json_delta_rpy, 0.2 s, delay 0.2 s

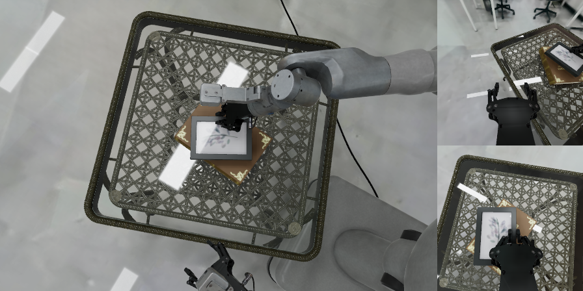R 599 -76 101, 50 28 -82, 50 -87 0, 14. L 464 237 142, 80 -12 -59, -15 -99 0, 69. Camera 481 136 937, 10 -17 -98, -86 -51 0

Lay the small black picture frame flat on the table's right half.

{"right": {"position": {"x": 1.5, "y": -29.1, "z": 1.0}, "rotation": {"roll": 0.2, "pitch": -0.2, "yaw": 0.1}, "grip": 0.00}}
